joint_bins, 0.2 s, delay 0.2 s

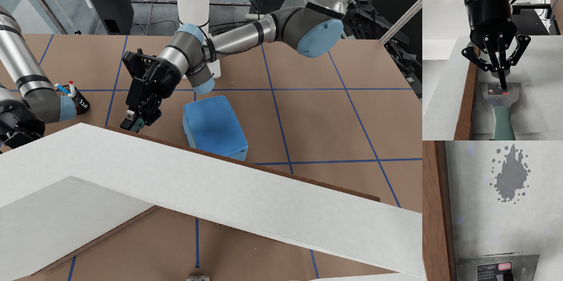R joints 57 -63 74 10 100 125, 699 -254 347, 66 73 -20, -15 -13 -98, 0. L joints -23 -152 -64 -169 -45 66, 609 -139 358, 90 -43 -5, -4 4 -100, 26. Camera 803 9 703, -41 7 -91, 6 100 5

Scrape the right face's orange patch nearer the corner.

125 127 133 124 125 127 0 129 133 120 130 129 129 1
